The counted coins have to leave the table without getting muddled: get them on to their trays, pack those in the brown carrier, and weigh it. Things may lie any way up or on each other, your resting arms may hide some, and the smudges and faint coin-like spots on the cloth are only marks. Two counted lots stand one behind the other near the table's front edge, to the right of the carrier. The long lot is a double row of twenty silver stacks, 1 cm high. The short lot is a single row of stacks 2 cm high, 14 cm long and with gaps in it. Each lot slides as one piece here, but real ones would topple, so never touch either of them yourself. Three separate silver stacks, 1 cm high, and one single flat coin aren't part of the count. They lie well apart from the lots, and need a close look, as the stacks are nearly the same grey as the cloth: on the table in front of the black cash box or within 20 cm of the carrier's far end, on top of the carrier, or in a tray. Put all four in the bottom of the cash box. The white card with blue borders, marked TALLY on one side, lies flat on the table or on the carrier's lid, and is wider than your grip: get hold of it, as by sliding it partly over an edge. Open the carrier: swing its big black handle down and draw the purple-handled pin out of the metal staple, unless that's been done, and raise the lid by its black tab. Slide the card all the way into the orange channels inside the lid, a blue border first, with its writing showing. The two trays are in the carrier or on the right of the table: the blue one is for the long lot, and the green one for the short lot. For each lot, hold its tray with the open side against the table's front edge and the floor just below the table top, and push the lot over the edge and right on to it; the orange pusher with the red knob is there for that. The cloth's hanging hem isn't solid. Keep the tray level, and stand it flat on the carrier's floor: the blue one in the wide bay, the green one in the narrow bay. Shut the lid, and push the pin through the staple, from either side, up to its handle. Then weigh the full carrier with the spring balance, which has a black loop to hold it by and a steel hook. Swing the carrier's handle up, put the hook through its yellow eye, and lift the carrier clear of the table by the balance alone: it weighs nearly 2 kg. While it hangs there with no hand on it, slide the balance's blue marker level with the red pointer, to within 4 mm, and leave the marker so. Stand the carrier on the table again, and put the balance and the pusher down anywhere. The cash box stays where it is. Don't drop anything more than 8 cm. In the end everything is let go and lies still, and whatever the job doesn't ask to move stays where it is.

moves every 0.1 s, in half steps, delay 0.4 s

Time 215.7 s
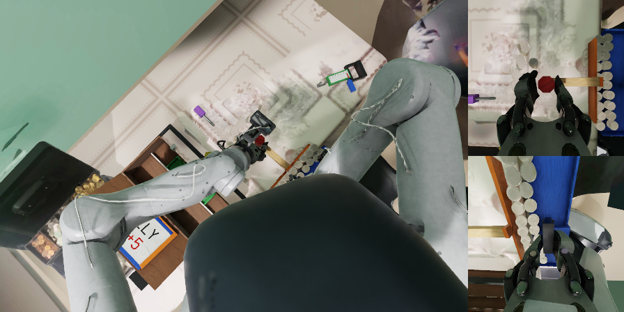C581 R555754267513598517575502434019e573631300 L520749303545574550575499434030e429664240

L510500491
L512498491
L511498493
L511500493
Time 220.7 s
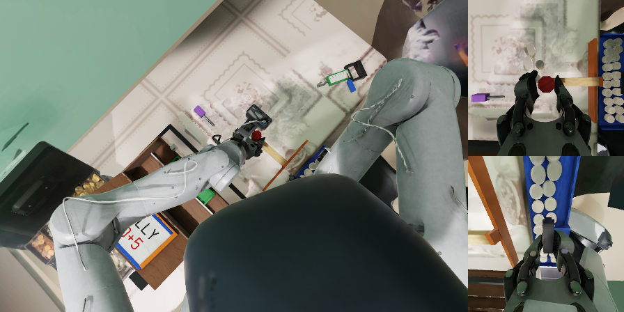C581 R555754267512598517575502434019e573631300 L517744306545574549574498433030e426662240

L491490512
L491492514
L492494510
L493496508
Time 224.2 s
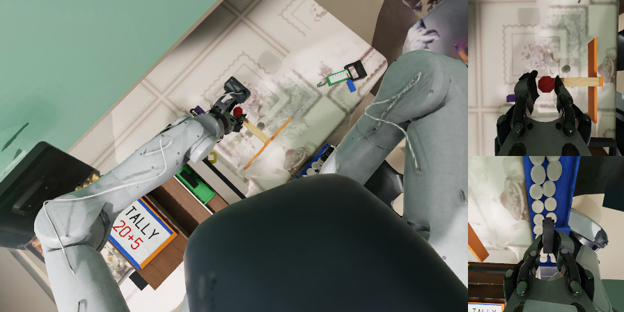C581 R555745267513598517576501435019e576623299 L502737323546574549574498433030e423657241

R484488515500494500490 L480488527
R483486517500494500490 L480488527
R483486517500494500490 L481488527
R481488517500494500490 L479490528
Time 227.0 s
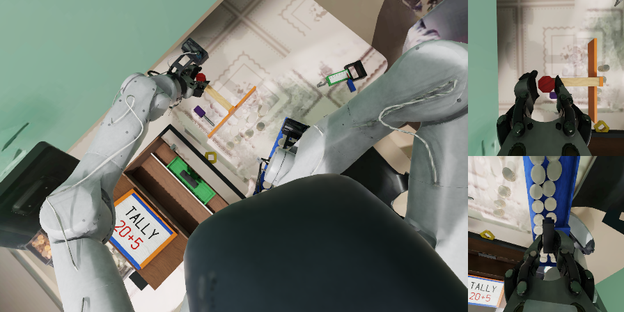C581 R532731281506598519593501463019e569606295 L474733347545575549574499433030e428653246

R483490506502494501490 L481496517
R481490506502492501490 L492498510
R477488504500488500490 L501496504
R470486506500486500490 L499496502
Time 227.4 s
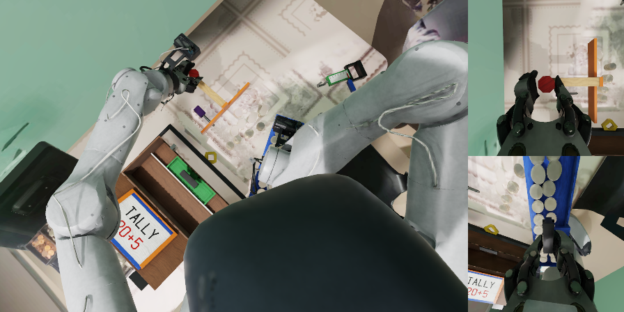C581 R528729282505598520596501471019e567605294 L469733350546574549574499433030e430653248

R469486508502488501490 L499496502
R470486506502488501490e494498498 L497496503
R472486507500486500490e496498499 L497496503
R471488504499488502490 L497498503
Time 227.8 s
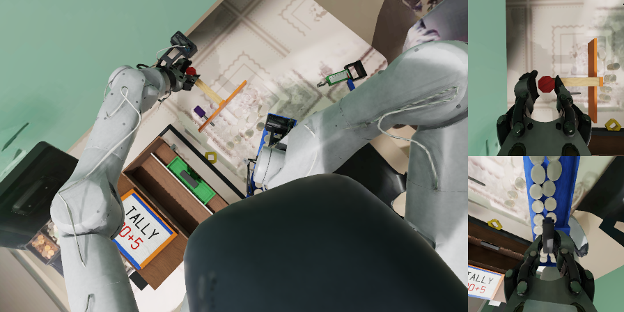C581 R524727283503598520597501477019e566603294 L468733351545574549574499433030e432653248

R471488502500488500490 L496498505
R470488502502486501490 L497498503
R467488503502486501490
R470488502500486500490
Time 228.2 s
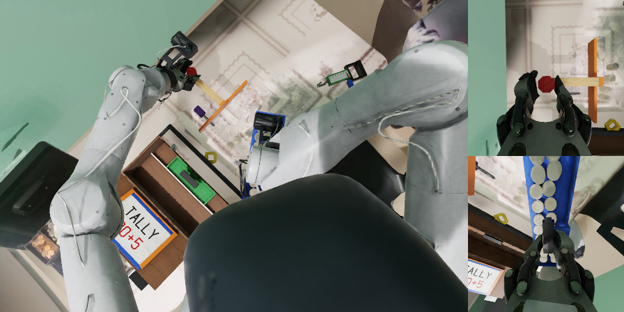C581 R519724284501598520599501487019e564602293 L468732351546574549574499433030e432653248

R470488502500488500490
R470490502502488501490
R468492499502488501490
R469492497500488500490
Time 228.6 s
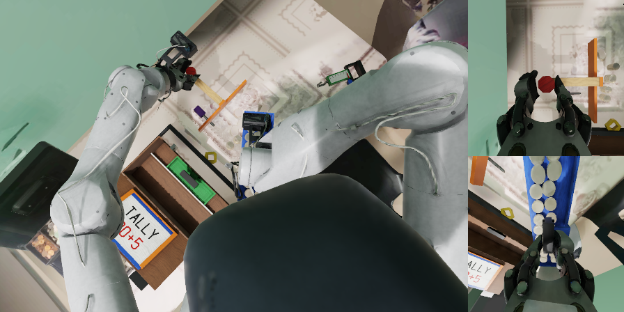C581 R513722283499598520600501496019e562601292 L468732351545574549574499433030e432653248

R469492497500486500490
R469492497500486500490
R468494495500488500490e473488486
R480496497499494502490e476484485
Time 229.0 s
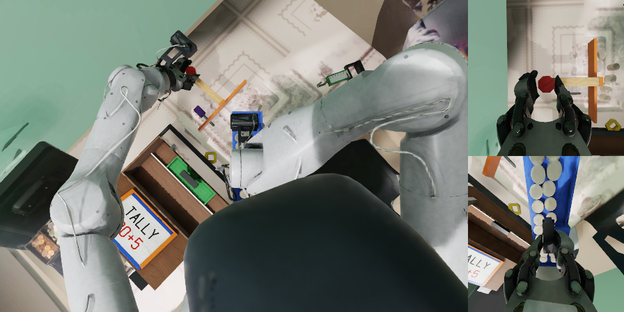C581 R507720283498598520600501505019e559601291 L468732351545574549574499433030e432653249

R480496501502492501490
R478496501503490499490
R470496493502488501490
R467496490500488500490
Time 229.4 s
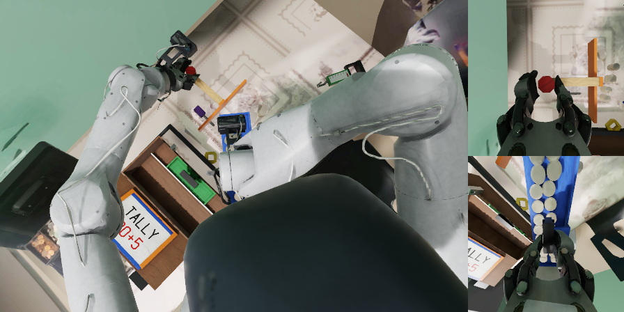C581 R502719281496598519599502513019e555600290 L468732351545574549574499433030e432653249

R469498491500488500490e471490481
R469498493500488500490e468486478
R479496499502490501490
R478496501502492501490
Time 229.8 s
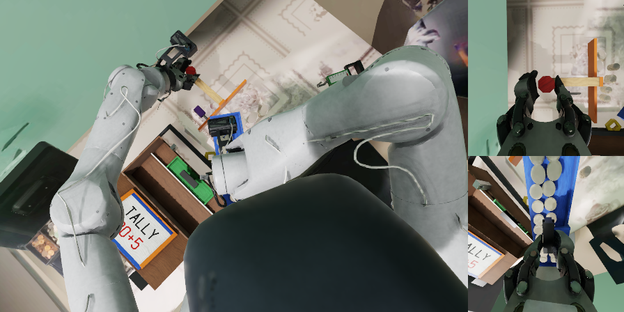C581 R497719281494598520598501520019e551599288 L468732351545574549574499433030e432653249

R474496495502490501490
R467498492502488501490
R469498491500488500490e474498484
R470498489500490500490e475496482
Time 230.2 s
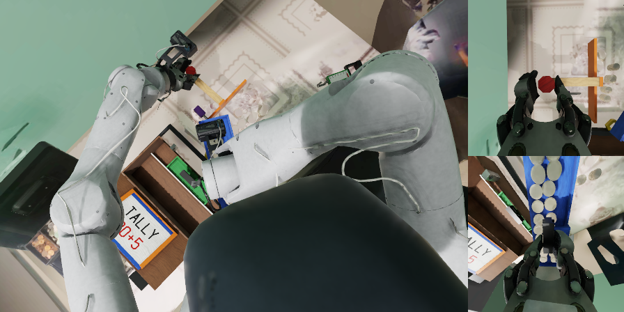C581 R492718279493598519596502528019e546598285 L468732351545574549574499433030e432653249

R470496493502490501490
R475498497502492501490
R476498496500492500490
R475498493500490500490
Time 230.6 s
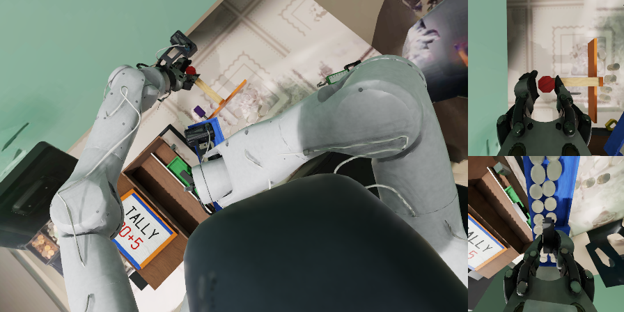C581 R487718276491598518593502535019e543598283 L468732351545574549574499433030e432653249

R469498491500488500490
R469498491500488500490
R469498491500490500490
R469498491500490500490
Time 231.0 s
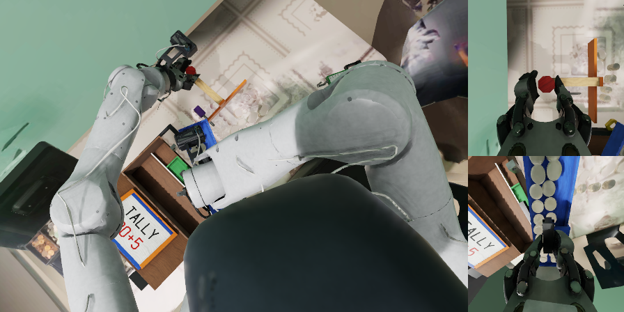C581 R482718275490598518591502542019e540598281 L468732351545574549574499433030e432653249

R477498494500492500490
R477500494501492503490
R476504491502492501490
R471504487500490500490
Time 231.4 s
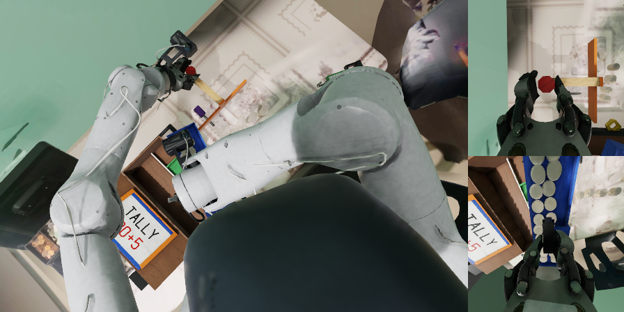C581 R477718273489598517587502549019e536599280 L468732351545574549574499433030e432653249

R469504486499490502490
R470504489499490502490
R470504489500490500490
R476502491500492500490e492518504
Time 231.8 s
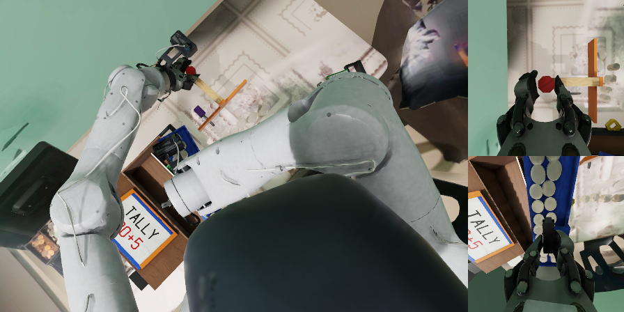C581 R472718271488598516584502555019e533601278 L468732351545574549574499433030e432653249

R477504492499494502490e495522507
R477510487497496501490
R475510487499494502490
R473512486499492502490
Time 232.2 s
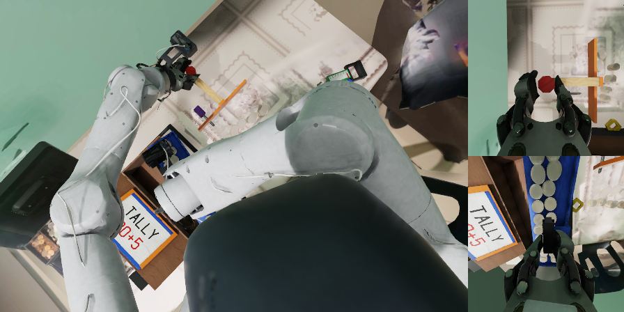C581 R467719269486598516579501561019e530603276 L468732351545574549574499433030e432653249

R476512489497492501490
R477510492499494502490e492526505
R481508493500494500490e495528509
R483508489
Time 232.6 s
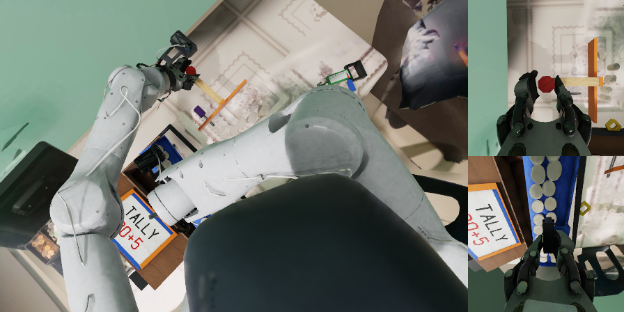C581 R463720266485598514576503564019e528606276 L468732351545574549574499433030e432653249

R482508491499498502490
R484508492499496502490
R488508493
R489508496500498500490e500520506
